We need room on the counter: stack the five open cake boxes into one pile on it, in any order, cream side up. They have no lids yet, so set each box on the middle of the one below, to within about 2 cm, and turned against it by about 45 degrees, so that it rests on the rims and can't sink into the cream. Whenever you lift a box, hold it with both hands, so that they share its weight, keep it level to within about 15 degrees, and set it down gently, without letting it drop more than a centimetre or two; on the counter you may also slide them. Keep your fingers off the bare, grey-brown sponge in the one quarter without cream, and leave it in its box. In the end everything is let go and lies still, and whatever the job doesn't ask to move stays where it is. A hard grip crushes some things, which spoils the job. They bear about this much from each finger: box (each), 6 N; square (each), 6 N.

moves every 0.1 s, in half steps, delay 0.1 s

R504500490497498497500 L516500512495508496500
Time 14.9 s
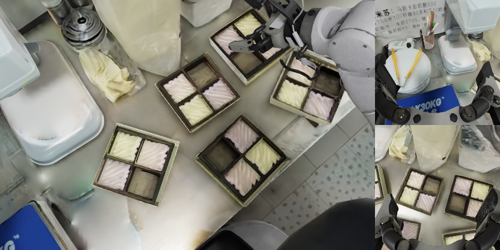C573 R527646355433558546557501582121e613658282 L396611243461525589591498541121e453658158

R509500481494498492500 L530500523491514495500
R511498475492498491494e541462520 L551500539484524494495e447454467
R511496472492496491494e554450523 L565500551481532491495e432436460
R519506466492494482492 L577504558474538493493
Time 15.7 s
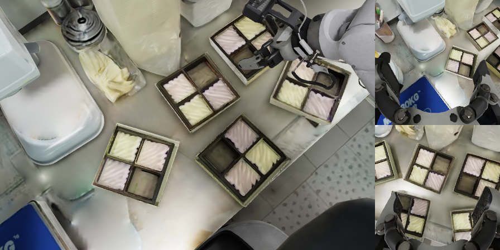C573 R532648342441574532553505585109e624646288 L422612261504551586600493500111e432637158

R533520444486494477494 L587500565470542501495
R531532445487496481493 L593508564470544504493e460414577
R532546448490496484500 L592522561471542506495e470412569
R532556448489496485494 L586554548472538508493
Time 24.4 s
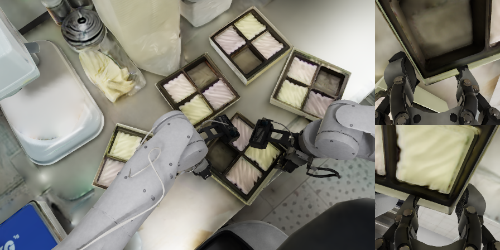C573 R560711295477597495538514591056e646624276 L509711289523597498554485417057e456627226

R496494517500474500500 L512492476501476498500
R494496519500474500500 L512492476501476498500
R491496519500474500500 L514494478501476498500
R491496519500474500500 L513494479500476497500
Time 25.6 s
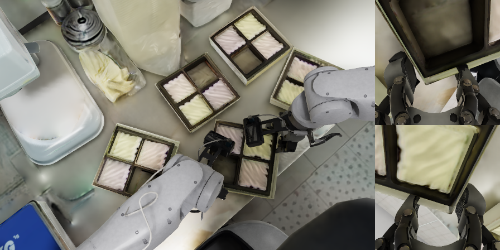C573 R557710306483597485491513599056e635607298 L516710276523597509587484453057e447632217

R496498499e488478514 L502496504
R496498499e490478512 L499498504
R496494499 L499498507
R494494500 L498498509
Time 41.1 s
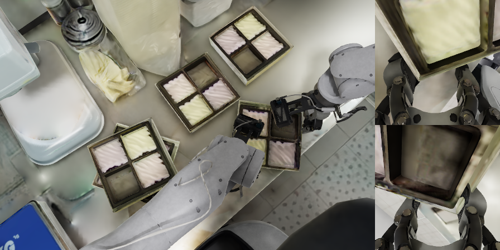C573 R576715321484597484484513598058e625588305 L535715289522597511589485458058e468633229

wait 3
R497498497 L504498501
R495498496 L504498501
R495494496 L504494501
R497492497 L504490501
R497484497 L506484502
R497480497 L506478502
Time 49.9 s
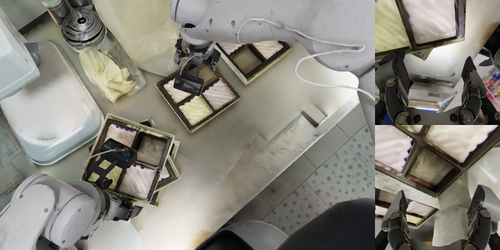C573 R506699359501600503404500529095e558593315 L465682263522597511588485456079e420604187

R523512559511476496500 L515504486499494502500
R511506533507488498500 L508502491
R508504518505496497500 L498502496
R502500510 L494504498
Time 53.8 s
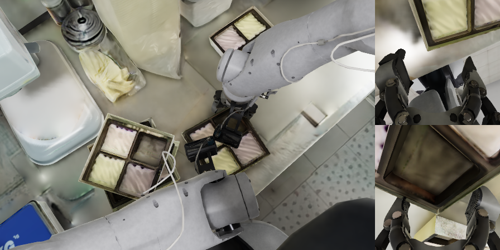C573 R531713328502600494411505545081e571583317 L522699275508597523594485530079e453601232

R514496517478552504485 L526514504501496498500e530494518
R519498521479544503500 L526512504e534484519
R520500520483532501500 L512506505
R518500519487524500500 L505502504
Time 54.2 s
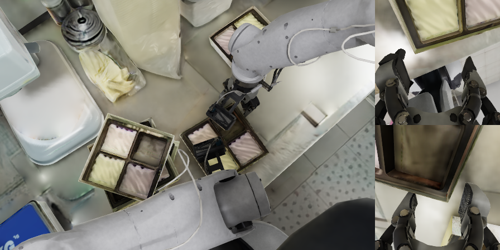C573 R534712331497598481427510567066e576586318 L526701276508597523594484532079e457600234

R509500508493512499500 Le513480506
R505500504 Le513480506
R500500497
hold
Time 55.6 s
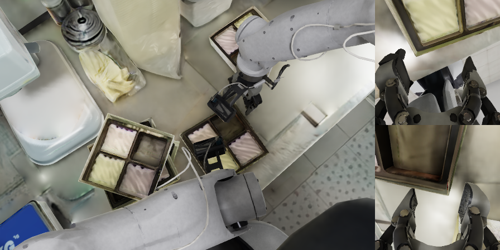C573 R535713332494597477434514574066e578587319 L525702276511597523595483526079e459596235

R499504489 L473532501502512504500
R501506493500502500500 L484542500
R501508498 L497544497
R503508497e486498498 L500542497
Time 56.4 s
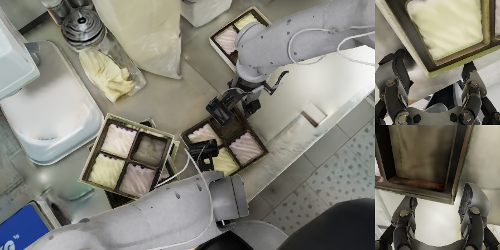C573 R535714329494597477436514576066e576587318 L521714277511597522597485520079e463598237

R501500496502500501495 L503502508498500499495e497516497
R500502497502500501495 L503502505498500499495
R501502498500500500495 L500500503500500500495
R501502498501498498495 L502500501500500500495
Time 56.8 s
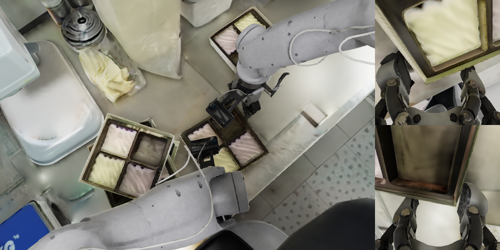C573 R534715329493597477436513576062e576587318 L522714278511597522597485519075e463600237

R501500498501498498495e489496498 L503502500500500500495
R500500500500500500495 L503502500500500500495
R500500500500500500495 L501500498500500500495
R500500500500500500495 L499500502500500500495
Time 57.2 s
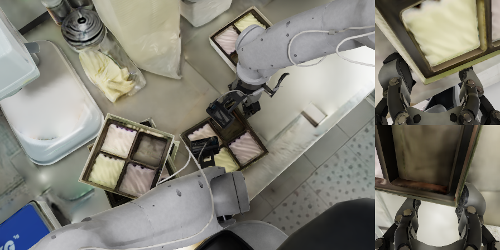C573 R535715328494597477436513575055e575586318 L522715278511597522597485519069e463600237

R500500500500500500495 L500500500500500500495
R500500500500500500495 L502500501500500500495
R500500500500500500495 L502500501500500500495
R500500500500500500495 L500500500500500500495e494508498
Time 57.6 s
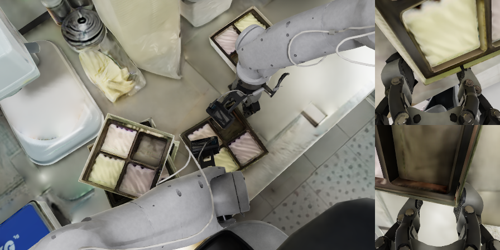C573 R535715328494597477436513575048e575586318 L522715279511597522597485519062e463600237

R500500500500500500495 L500500500500500500495e494508498
L500500500498500499495
hold
hold
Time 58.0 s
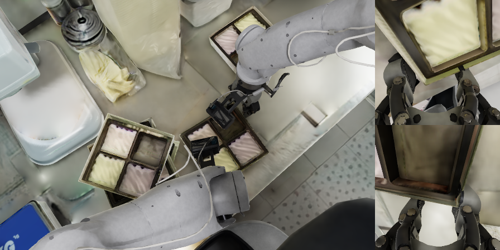C573 R535715328494597477436513575044e575586318 L522715278511597521597485519058e462601237

hold
hold
R498500499
R498500496 L502500504
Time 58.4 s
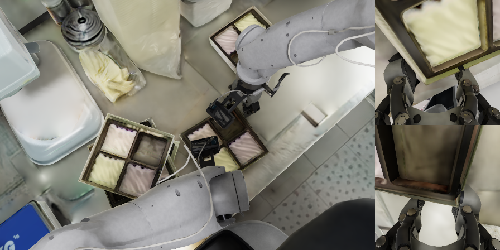C573 R535715328494597478436513575044e575586318 L522715278511597521597485519057e462601237

R498500496
R498500496
R500500494
R500500494
R500500494
R500500494
R500500494
R498500496
R500500494
R500500494
R500500494
R498500496
R498500496
R500500494
R500500494 L500498503
R500496494 L500494503
R500492494 L500490503
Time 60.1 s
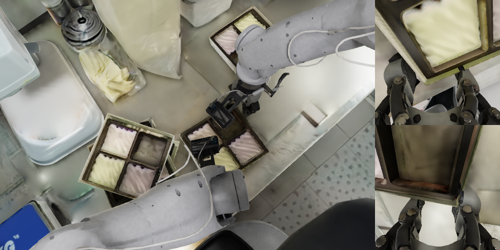C573 R535715329494597478436513575043e575586318 L522715278511597521597485519057e463601237

R500486494 L502484504
R500482497 L502478507
R500478497 L502474507
R500478497 L502472507
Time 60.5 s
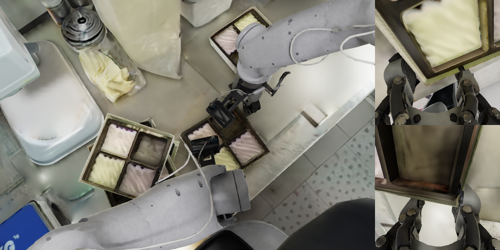C573 R535712328494597478436513575043e576584318 L522712278511597520597485519057e462600236

R500486497 L502482507
R500496497 L500490506
R498500496 L500494506
L500494506
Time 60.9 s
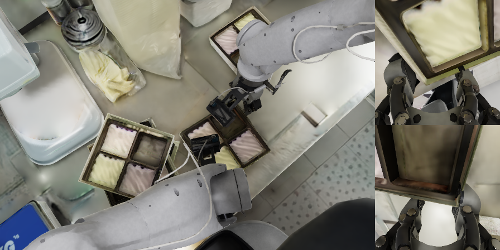C573 R535710328494597478436513575043e577582317 L522710278511597520597485519057e461597236

L502494507
L502494507
L502496507
L500496506
L500496506
L502496507
L502496507
L500496506
L500496506
R500488497 L500484506
R500476497 L500472506
R500458497 L500454506
R500448497 L500444506
R498430499 L499428507
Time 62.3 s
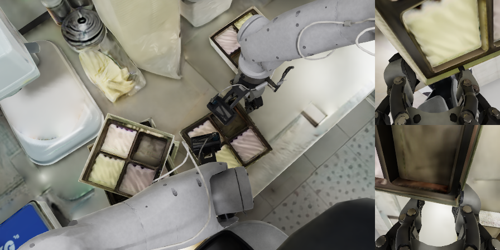C573 R535704328494597478436513575043e578578316 L522704278511597520597485519057e460594235

R500420497 L499418507
R490414496 L489412506
R482414493499502502500 L480412504e490418475
R458426487 L457424500504502501500e483414464
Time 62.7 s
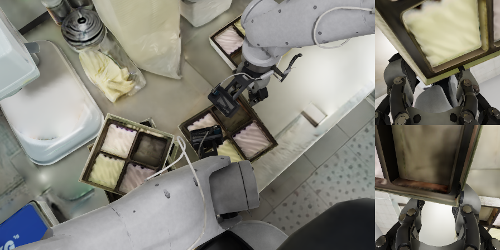C573 R534689328494597477436514576043e581569312 L521689277511597520597485519057e457583232

R442440484502502501500 L437438496504504501500
R423464476502502501500 L420464489
R416480475 L413480488504502501500
R413494472499500502500 L410492485
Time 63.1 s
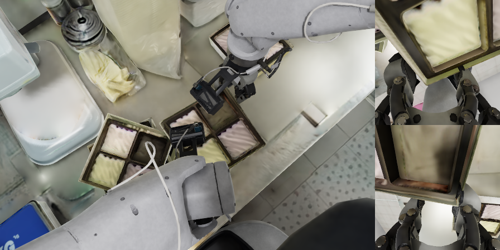C573 R523679325494597478438513578044e575562307 L509679275512597520597485517057e451571224

R413498472499502502500 L410496485502502501500
R411500471 L411498484
R409498471 L408496484502502501500
R410498470500500500500 L408496484
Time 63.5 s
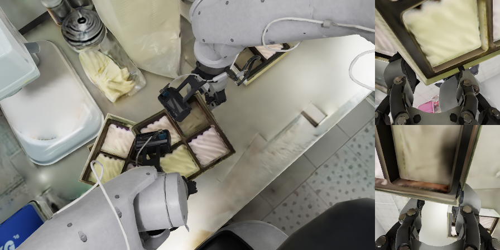C573 R507679320493597478440513579044e562563304 L492679271512597520598485514057e443567214

R411500471500502500500 L409498483503502500500
R410500470e451528492 L409498483e457502442
R410500470499500502500e457534497 L409498483500502500500e460506442
R414504471 L419502483
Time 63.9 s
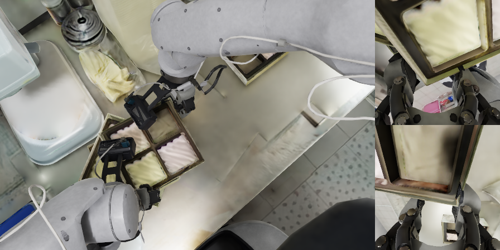C573 R491679316493598479442513580044e550567301 L474679267513597520598485511057e436565204

R420506473 L425506486
R437512478500500503500 L441512489
R449516480e477536502 L454516492
R471522485e491536513 L476522498
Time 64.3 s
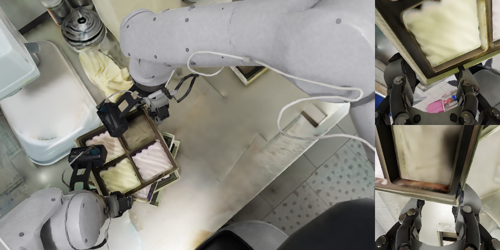C573 R478681313493598479442513581044e542573300 L461681263513597520598485511057e432566197

R485526490 L489526501e489524501
R492522493 L498520506e490522502
R494514495 L499514507
R493506496 L499504507
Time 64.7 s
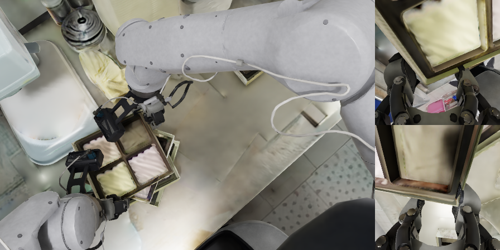C573 R476686312493597479442513581044e541578302 L459686263513597520598485511057e430570197

R493502496e503508505 L499500507
R493500496 L498498506
R494498495 L499498504
R494498495 L500498506
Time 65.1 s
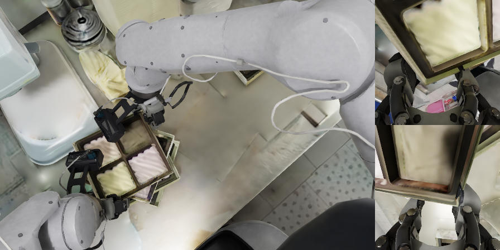C573 R476686312493597479442513581044e542579302 L459686263513597520598485512057e430570197

R494498495 L500498506
R494498495 L499498504
R494498495 L499498504
R494498495 L500498506
R494498495 L500498506
R494498495 L499498504
R494498495 L499498504
R494498495 L500498506
R494498500499500502511 L497498500503500500512
R498496506499500502511 L497496495503500500512
R500492513499500502519 L496494486500500500519
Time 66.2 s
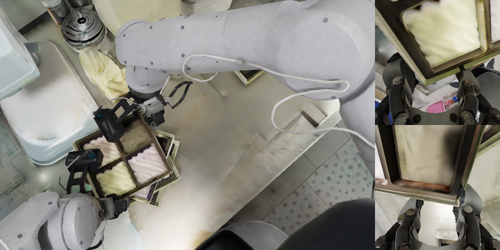C573 R476686311492597477442514580053e542579303 L459685263513597522598484511067e430570196

R502490523502502501513 L496496478497500500513
R511494536503512503509 L497494482497504500508
R523496547503520503500e540502527 L502490489497506500500
R542498565502534504500e562498538 L507488492497508500500
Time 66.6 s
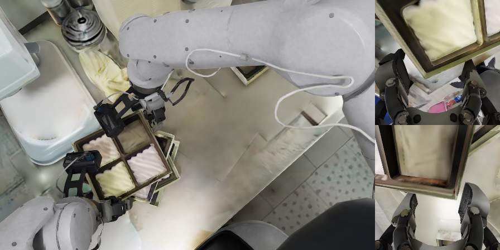C573 R477685314490597477445514583066e545578304 L459683262513597522598484509079e429568194

R548498573499544507500 L508488494497510500500
R562498588501552508506 L510482495497514500500
R570498597503558508506 L512476495497516500500
R574498598503560508507 L513472498499518502500
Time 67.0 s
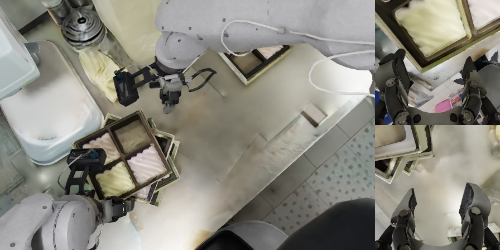C573 R485685327478596482473512596070e557577311 L460679262515597520599484500079e430566194

R572498597505558510500 L514474499499518502500
R574500598506558508505 L517482499497522500500e502498501
R574500598505558507500e581508517 L521488500497528500500e502504507
R572502597508558507506e578514514 L523492501497528500500
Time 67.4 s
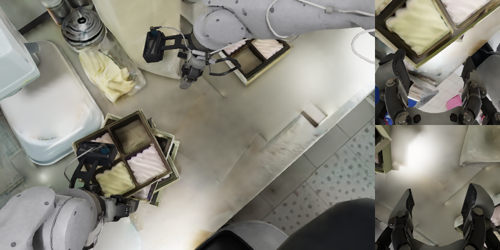C573 R498685346466594496513509599077e572576314 L464674263518597518598485484079e432564194

R572502594506560508500 L521494500497528500500
R570506590508558507505 L518498500497526500500
R575512594509558505500 L516502500499524502500
R575520591507558504505 L516506500499522502500
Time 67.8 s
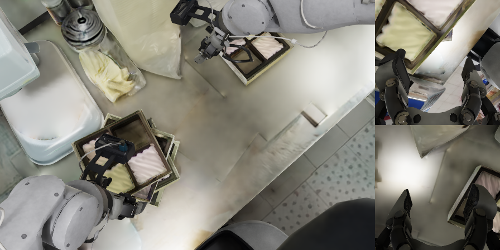C573 R512685366463591518556506583084e585579316 L468672264522597514591485463079e433563197

R576524592509558502500 L515506497497522500500
R576528592510558501506 L513506498497516500500
R576528589510556501500e521542510 L507506498497512500500e498512509
R573528590510556501505e512546510 L505506497497510500500e496512507
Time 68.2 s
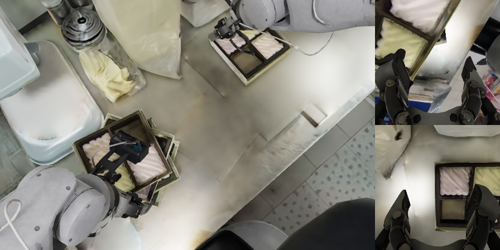C573 R524689382471589535581503558089e588584318 L471672265523597511586485452079e434564199

R573530590510558501500 L507504498497510500500
R573530590510558498509 L504504495499506502500
R573530587510558498507 L501506496
R564526582511552496505 L499506492
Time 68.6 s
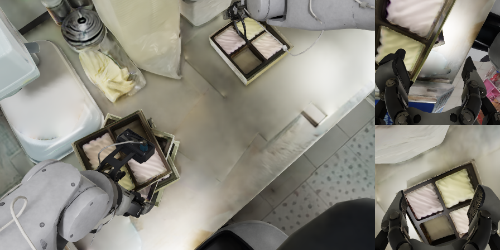C573 R538695399488586549598502521097e587593319 L472672266523597510583485447079e434565200

R559524572510546495500 L498506493
R545518558507534495500 L498506493
R536512544505526497500 L498504493
R522506524503514497500 L498504493
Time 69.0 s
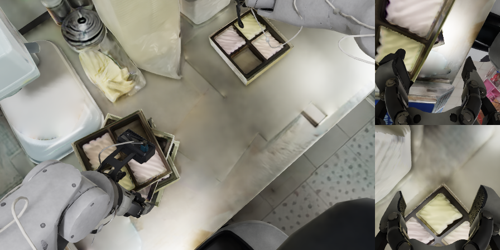C573 R548699411504583555600500492100e581602320 L472672266523597510583485447079e434565200

R511502509 L500504494
R507498504
R507496504
R507496504
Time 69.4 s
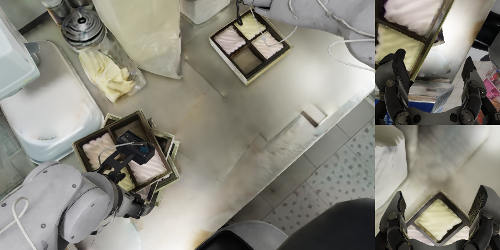C573 R549700413507583555599500488100e579605320 L472673265523597509584485447079e434565200

R507496504
R506498502
R503498503
R503498503
hold
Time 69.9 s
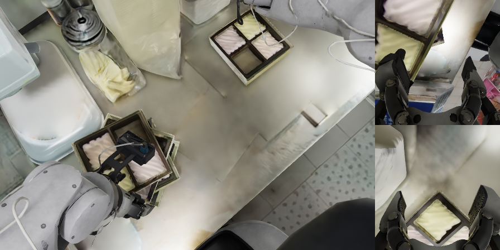C573 R549699413507583556599499488100e578605320 L472673265523597509584485447079e434565200

hold
hold
R501516498
R500532497
R497550495
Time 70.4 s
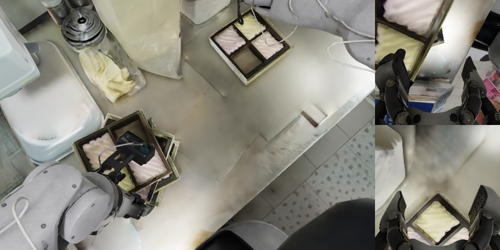C573 R550701414508583556599499488100e578606320 L472673265523597509584485447079e434565200

R495556496
R497554495
R498546493
R497528485
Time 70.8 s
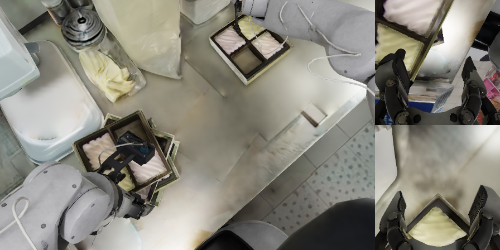C573 R549711412507583555599501487100e574612319 L472673265523597509584485447079e434565200

R496512478502496494500
R481506457500492500500
R475504447499488502500
R467504432496484502500e510448504
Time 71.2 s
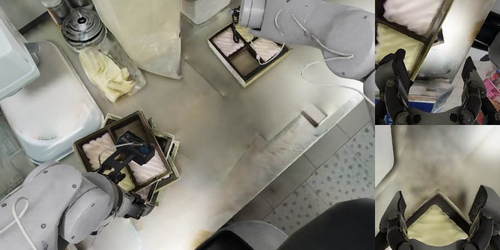C573 R548713408506582557600499491100e572608319 L472673265523597509584485447079e434565200

R462502425496482502500e506450502
R464500419497480500500
R464502416499480502500
R470504413497482500500
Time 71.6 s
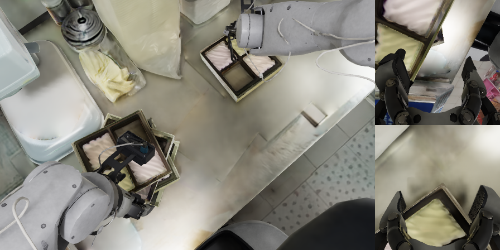C573 R541713394499582557600499503100e575599320 L472673265523597509584485447079e434565200

R472504410497482500500
R476506408497480500500
R481506409497480500500
R483506409497480500500
